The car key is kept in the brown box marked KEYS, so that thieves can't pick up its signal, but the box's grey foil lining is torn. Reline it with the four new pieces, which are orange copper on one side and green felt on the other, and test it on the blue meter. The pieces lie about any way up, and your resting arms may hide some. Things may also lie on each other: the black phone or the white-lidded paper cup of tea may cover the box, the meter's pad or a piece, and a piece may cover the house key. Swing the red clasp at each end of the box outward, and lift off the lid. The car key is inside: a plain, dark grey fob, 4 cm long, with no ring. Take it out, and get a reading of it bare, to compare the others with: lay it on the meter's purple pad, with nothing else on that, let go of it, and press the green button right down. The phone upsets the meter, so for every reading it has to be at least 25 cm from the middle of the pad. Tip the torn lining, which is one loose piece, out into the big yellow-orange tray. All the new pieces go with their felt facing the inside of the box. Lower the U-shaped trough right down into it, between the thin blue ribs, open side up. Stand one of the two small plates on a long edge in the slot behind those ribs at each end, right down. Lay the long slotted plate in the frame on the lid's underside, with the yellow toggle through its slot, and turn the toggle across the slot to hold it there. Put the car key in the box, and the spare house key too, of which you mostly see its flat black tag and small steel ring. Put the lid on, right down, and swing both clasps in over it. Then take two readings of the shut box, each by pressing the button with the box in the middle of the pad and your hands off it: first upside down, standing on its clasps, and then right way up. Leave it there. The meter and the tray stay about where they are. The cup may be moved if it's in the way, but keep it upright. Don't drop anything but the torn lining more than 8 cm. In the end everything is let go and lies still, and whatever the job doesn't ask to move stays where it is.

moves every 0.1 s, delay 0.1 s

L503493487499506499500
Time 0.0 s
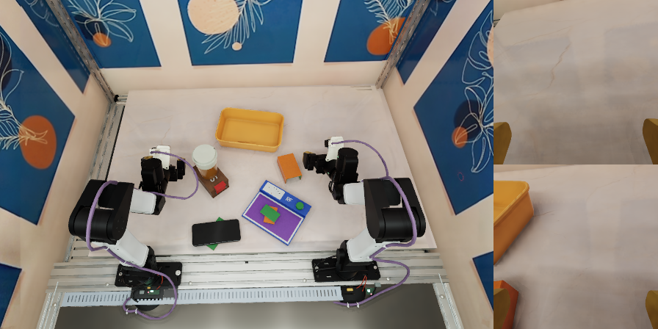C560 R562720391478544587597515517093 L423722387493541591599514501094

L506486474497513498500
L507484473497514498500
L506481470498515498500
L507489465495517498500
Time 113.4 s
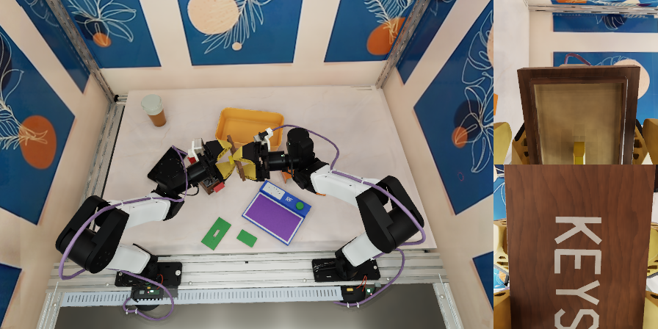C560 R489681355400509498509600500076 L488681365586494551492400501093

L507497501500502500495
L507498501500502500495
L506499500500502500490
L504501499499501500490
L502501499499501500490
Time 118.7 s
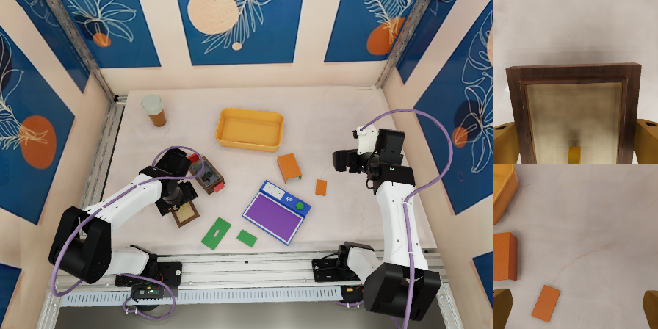C560 R578689368491571570599501511090 L440727345497598519586493550076

L491510488495500506500
L492509489495500505500
L494507491496500504500
L496503494497499502500
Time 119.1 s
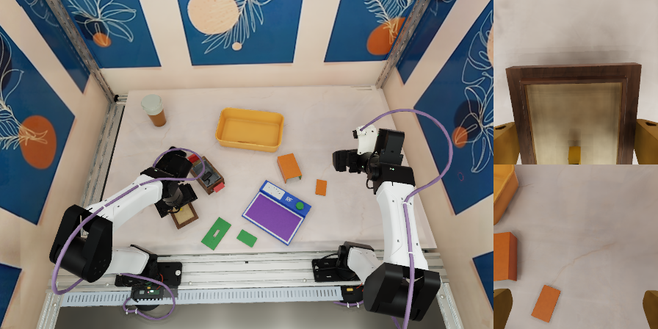C560 R578689368491571570599501511090 L439730344494598517587497550076

L498501496
L498501496
L498501496
L498501496
L499500497
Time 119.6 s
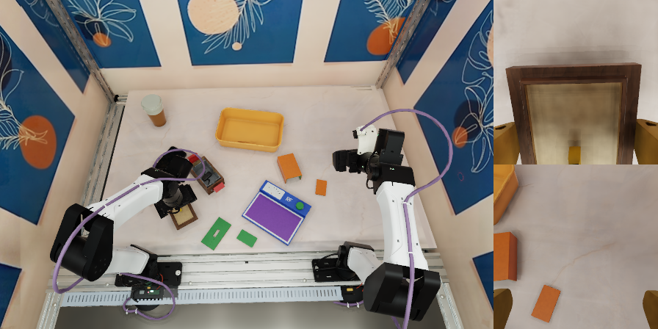C560 R578689368491571570599501511090 L439730343493598517587498550076

L499500498
L499500498
hold
hold
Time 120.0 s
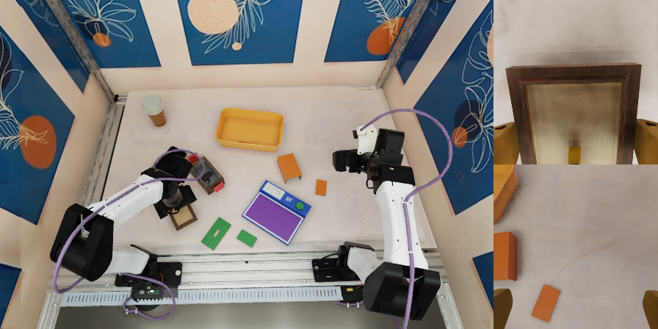C560 R578689368491571570599501511090 L438730343492599515587499550076

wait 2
L500505501500500500500
L500510501501500501500
L501513501
L502512505
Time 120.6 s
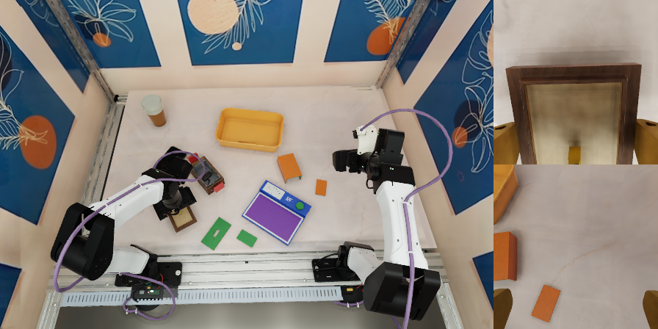C560 R578689368491571570599501511090 L437733340490599512586503550076

L504509510504500500500
L505506512506501500500
L505507511506501499500
L505507510505501499500
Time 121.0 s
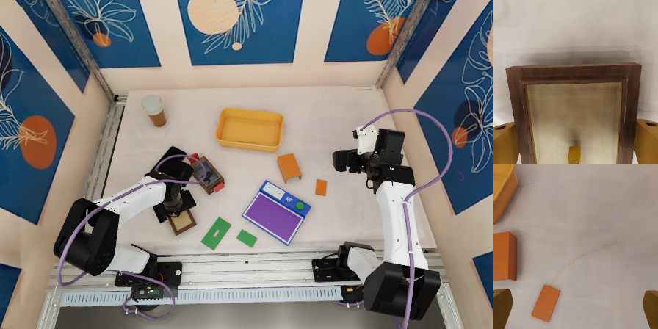C560 R578689368491571570599501511090 L437735340490599512587503550076

L505507511505500499500
L505505511505500499500
L505502511505500499500
L504502510505501499500
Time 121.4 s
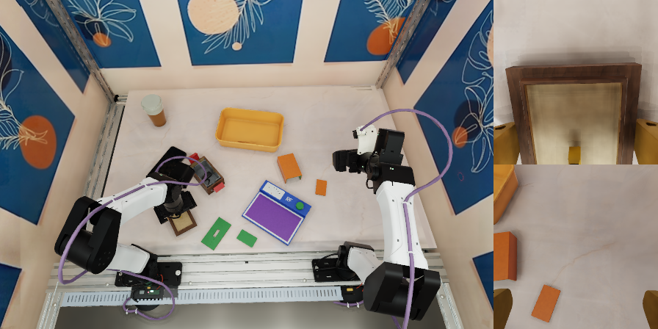C560 R578689368491571570599501511090 L437737340489599512586503550076

L504502509504501499500
L504502509504501499518
L504502509504501499518
L504501507503501499511
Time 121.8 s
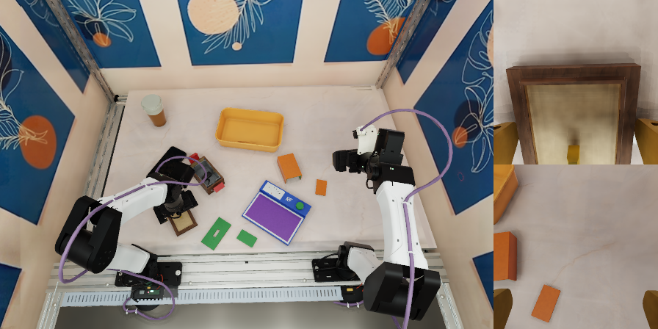C560 R578689368491571570599501511090 L437737341489599513586503550088

L503500505
L501500502
hold
hold
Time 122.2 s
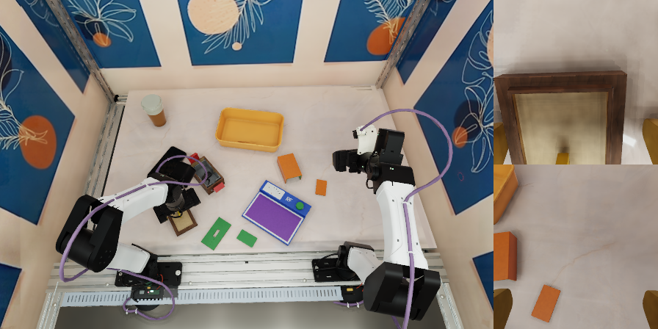C560 R578689368491571570599501511090 L438737343490598515586501550093

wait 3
L496488489496500502500
L492476480491500504500
L499462489492513503500
L508451502494525501500
L517451516496537498495
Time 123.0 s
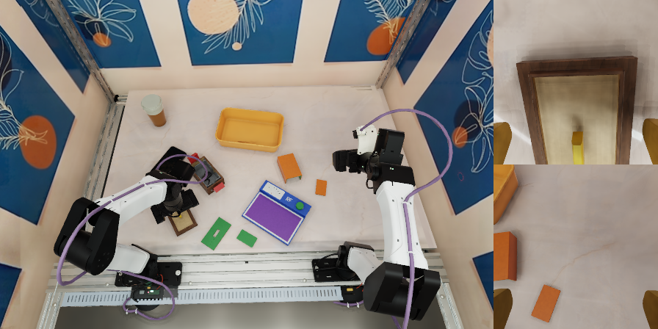C560 R578689368491571570599501511090 L438730342489599512590505543093

L521457519495544498495
L522466519493546498490
L522475519491545499490
L522481519490543500490
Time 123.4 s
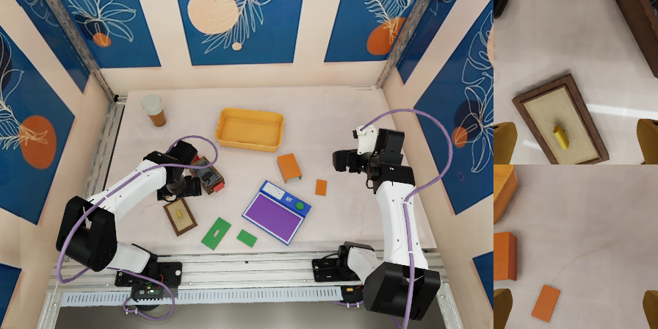C560 R578689368492571570599501511090 L444720350494599515600505509083

L522484519491542499490
L522486520492542499490
L521488520492542498490
L522492521492542498490
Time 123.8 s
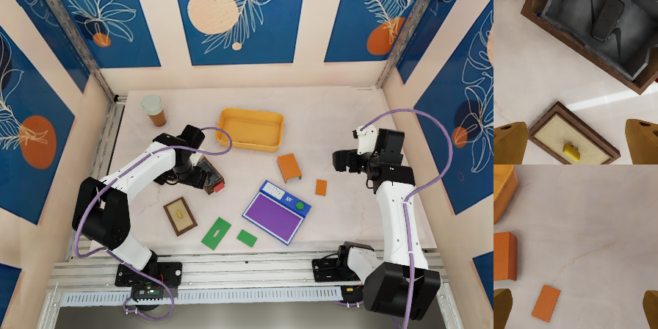C560 R578689368492571570599501511090 L450717360497599511595507469067

L522497521492541498490
L521503520492539499490
L520506520492537499490
L519509518492527498490
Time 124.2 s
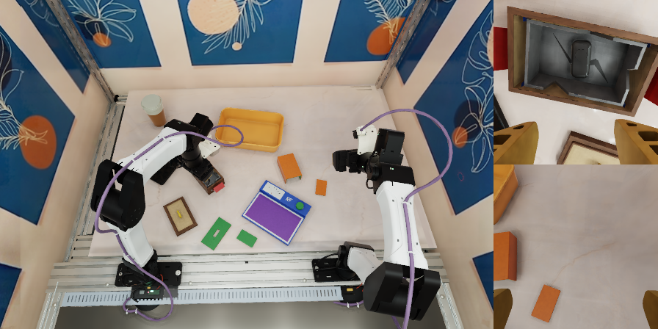C560 R578689368492571570599501511090 L456718369498600507576506435052

L518509515493517498490
L513504506494509497490
L509499499495505497494
L507494495496503497500
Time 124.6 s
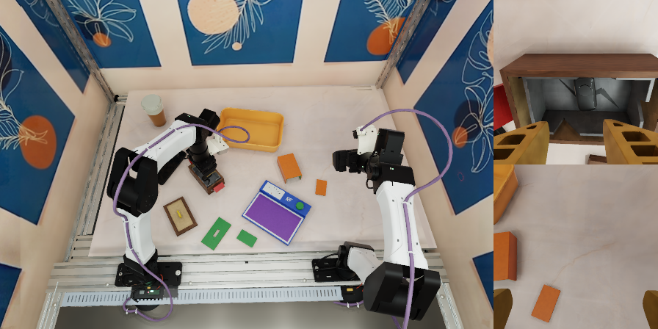C560 R578689368492571570599501511090 L459723375497600504564505424038

L507493495496502497500
L507493495496502497500
L507494495496502497500
L506496496496501497500
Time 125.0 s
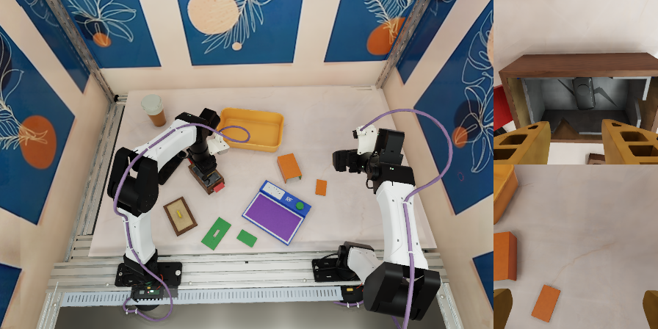C560 R578689368492571570599501511090 L459721375498600503563504423037

L503500495497501498500
L501501496
L500501498
hold
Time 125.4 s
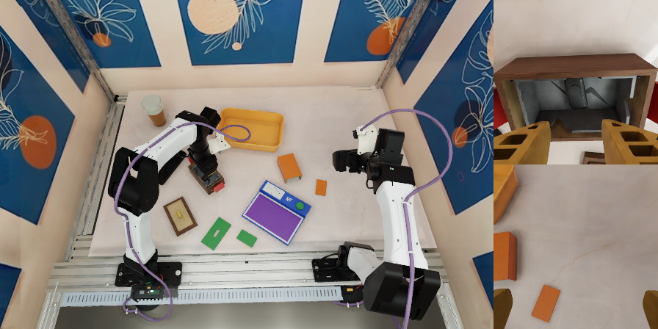C560 R578689368492571570599501511090 L461721374501600500562500422037

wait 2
L498506500500493500500
L496512499500487501500
L496512499500487501500
L497510500500490500500
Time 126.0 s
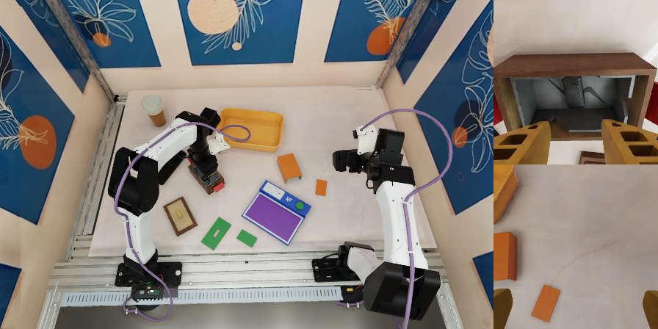C560 R578689368492571570599501511090 L460722373500600499565499424037

L502514510504493498500
L504521516507495497500
L503527513506495498500
L501528509504496499500
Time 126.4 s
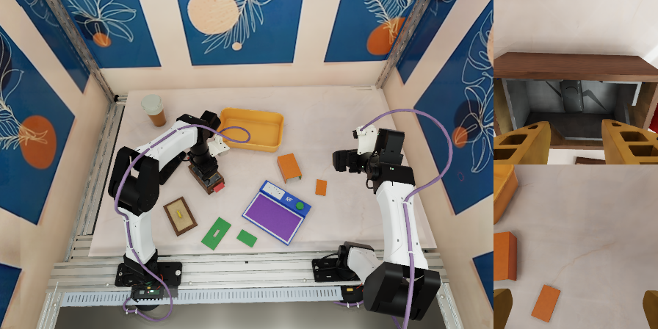C560 R578689368492571570599501511090 L460725373500600499568499427037

L500523508503496499500
L501518508503496499500
L500516506503496499500
L498516503501496500500
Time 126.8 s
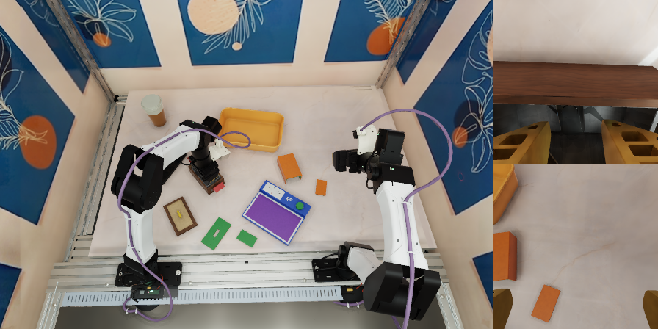C560 R578689368492571570599501511090 L460731373500600499569499427037

L498513502501496500500
L498510504502496500500
L499508504502496500500
L499508504502496500500
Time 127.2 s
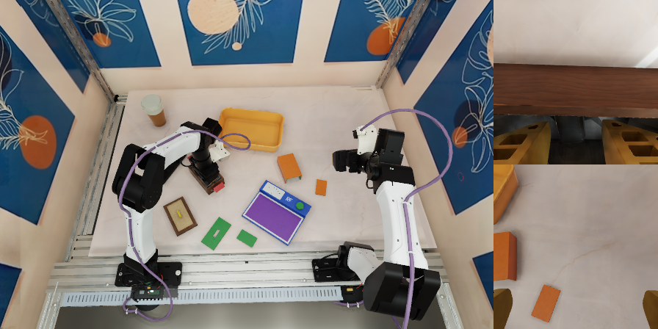C560 R578689368492571570599501511090 L460733373500600498569499427037

L498508504502496500495
L498508504502496500495
L498506503502497500491
L499504502501498500491
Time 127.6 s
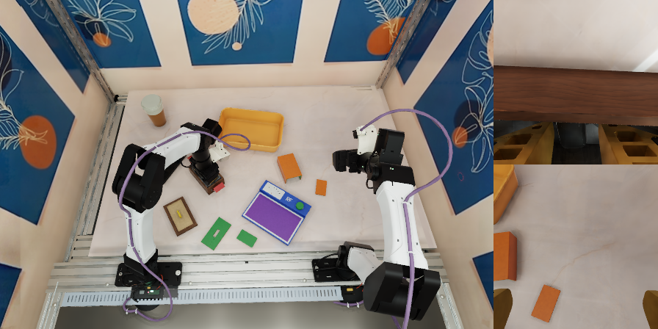C560 R578689368492571570599501511090 L460734373500600499570499428030

L499502502501499500491
L500499503501500500491
L500498502501500500491
L500498501501500500491
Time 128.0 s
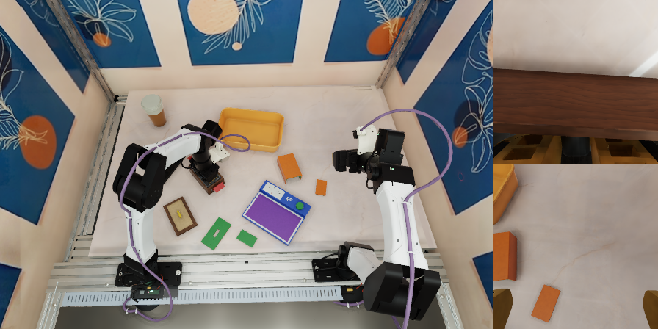C560 R578689368492571570599501511090 L460735373500600499571500429020

L500498501501500500495
L500498501501500500495
L497490497499500501495
L495481493497500502506
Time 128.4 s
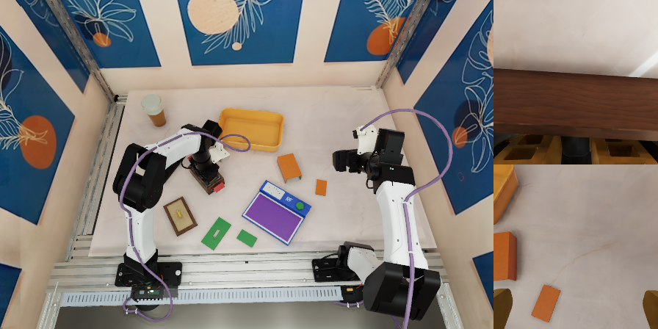C560 R578689368492571570599501511090 L460735373500600499571500429020

L495473490496500502500
L494465489495500502500
L497454493498501501500
L499444496501501500500
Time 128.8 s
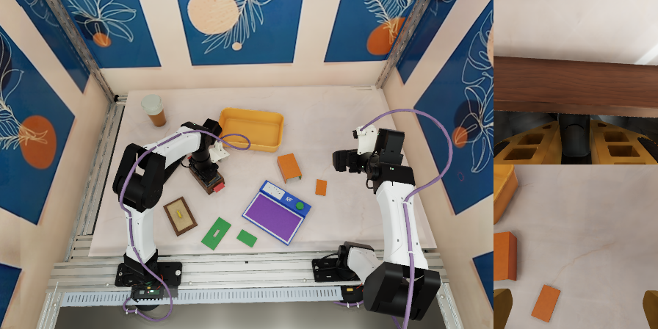C560 R578689368492571570599501511090 L460732372498600496571498429020

L520446486502507499500
L540451474503514499500
L560462460503525499500
L569470452502532499500
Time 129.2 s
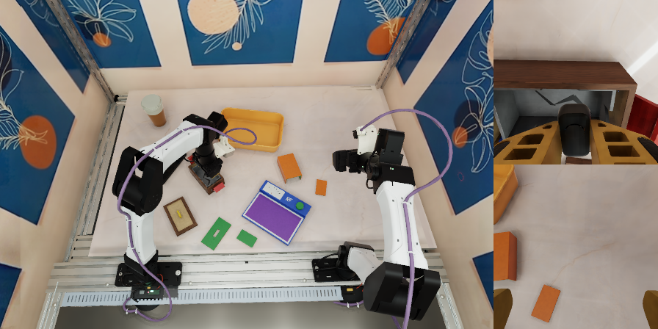C560 R578689368492571570599501511090 L468723369499600498565499424020

L568477452502536498500
L565481456502539498500
L564490457502540499500
L564500456501540501500
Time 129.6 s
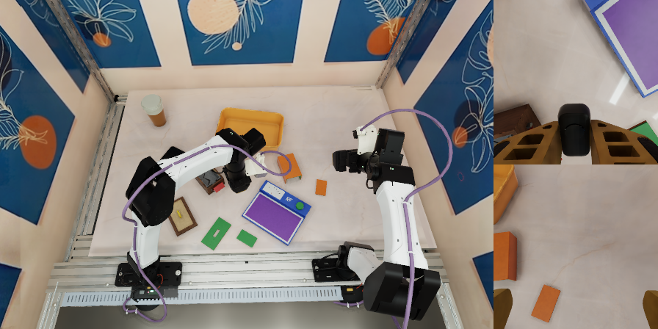C560 R578689368492571570599501511090 L493718354502600501532501405020

L563515455499538502500
L562522456499535503500
L544525466499525503500
L529524476500517502500
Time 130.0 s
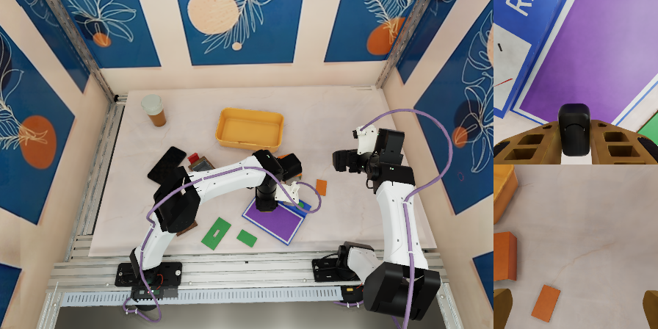C560 R578689368492571570599501511090 L514725339502600500495500400020

L512512489500510501500
L508503500501505499500
L505498503501504499500
L504497503501503499500
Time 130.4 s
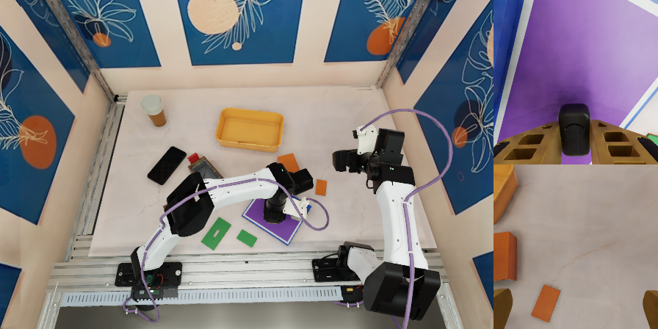C560 R578689368492571570599501511090 L519730334499600499486499401020

L504497503501503499500
L504497503501503499500
L504497503
L503498502
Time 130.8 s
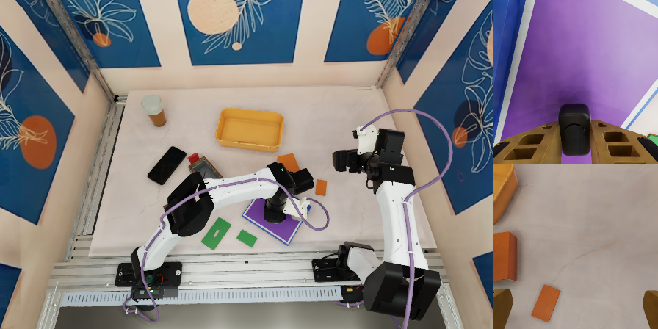C560 R578689368492571570599501511090 L519730334500600499484499401020

hold
hold
hold
L499503500
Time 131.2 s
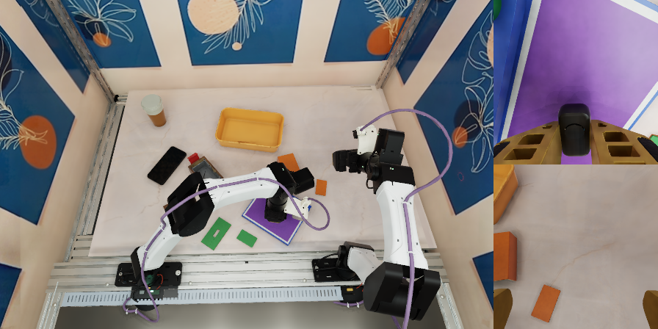C560 R578689368492571570599501511090 L520729334500600499483499402020

L499507500
L499509500
L499512500
L498512499
L496514499
L495516498
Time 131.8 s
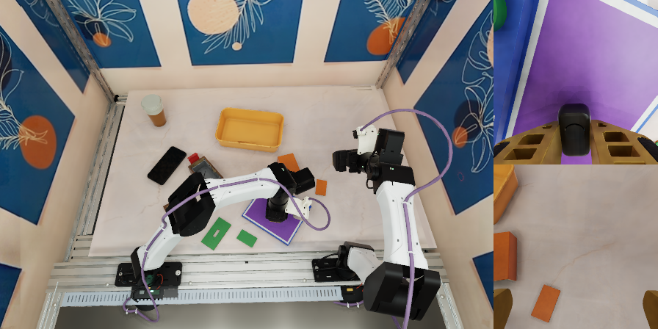C560 R578689368492571570599501511090 L521730335502600500483500402020

L494514498
L494512498
L494509498
L494508498
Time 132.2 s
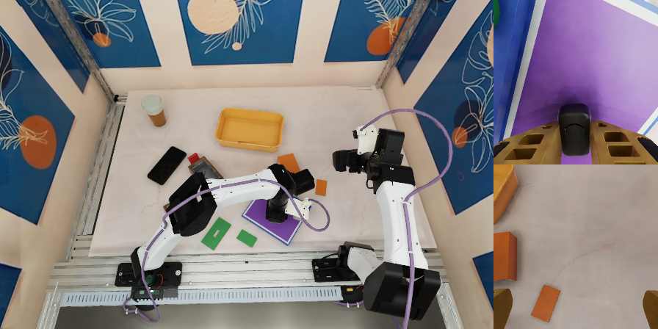C560 R578689368492571570599501511090 L521732335502600500482500402020

L494508498499499502514
L494508498499499502513
L495506498499499502508
L497504499
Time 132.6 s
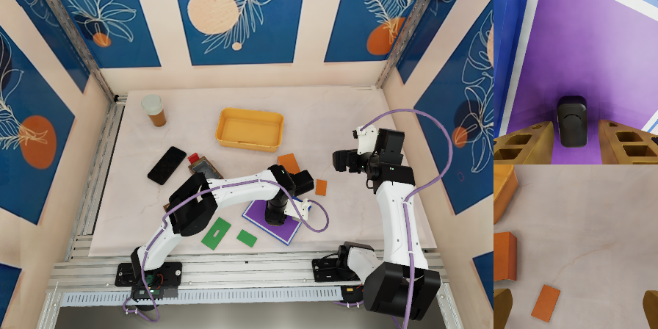C560 R578689368492571570599501511090 L520733334500600499482499402032

L498502500
L499502500
hold
hold
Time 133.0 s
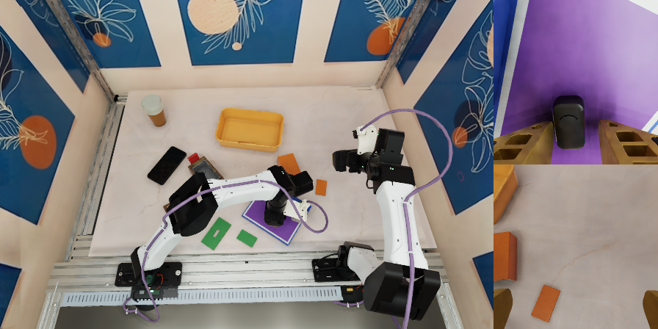C560 R578689368492571570599501511090 L520734334500600499482499402032

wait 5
L500485501
L501472501501499499500
R492519480486498494495 L493449503503492494500
R485539460472496489495 L483430504505484490500
R466550451463492488490 L464419511509474481500
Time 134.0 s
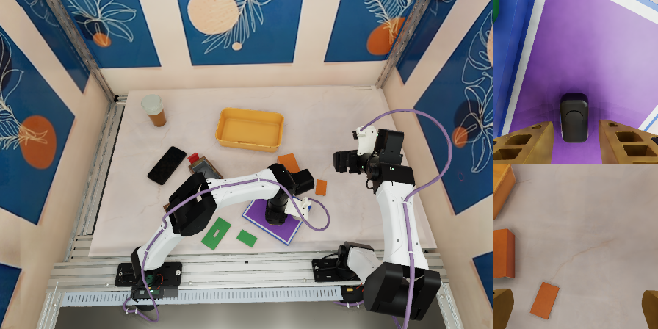C560 R577693365494576564599498512086 L520729335503600500488501401032

R453552448461488490490 L451414518513466473500
R446549451462486491490 L436430519513464474500
R445545454464486492490 L434448519512464476500
R444545460467483491490 L432465515510466480500
